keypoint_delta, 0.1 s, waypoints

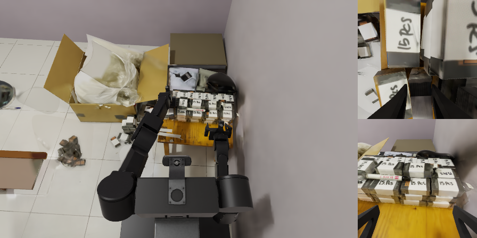R 234 1075 587, 0 34 94, 100 0 0, 99. L -33 1190 787, 17 95 26, 99 -17 -2, 33. Camera 1247, 2 86 50, 100 -2 0

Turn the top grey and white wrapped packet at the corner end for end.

L498481492506498500498500501
